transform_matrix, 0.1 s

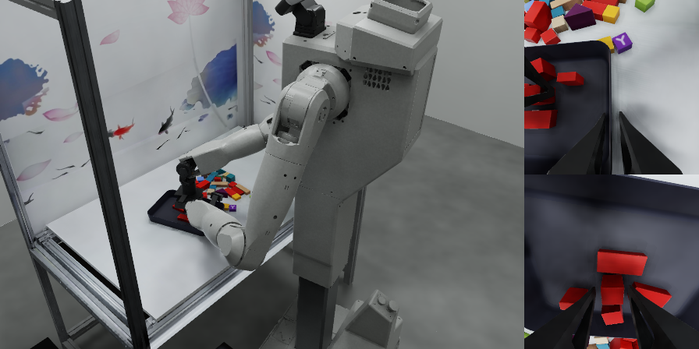R 569 45 31, 0 0 -100, 96 28 0, 46. L 441 66 29, 16 -61 -78, -99 -12 -10, 19. Base. Camera -519 1278 1311, 43 -71 -56, -86 -52 0
right matrix: -0.280 0.960 -0.004 0.569 0.960 0.280 0.002 0.045 0.003 -0.003 -1.000 0.031; gripper: 0.046
left matrix: 0.033 -0.987 0.159 0.441 -0.785 -0.124 -0.607 0.066 0.618 -0.105 -0.779 0.029; gripper: 0.019
base: 0.000 0.000 0.000

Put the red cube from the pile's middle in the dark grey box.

right matrix: -0.288 0.957 -0.014 0.563 0.957 0.289 0.012 0.054 0.015 -0.010 -1.000 0.044; gripper: 0.048
left matrix: 0.024 -0.987 0.161 0.439 -0.784 -0.118 -0.609 0.062 0.620 -0.112 -0.777 0.041; gripper: 0.020
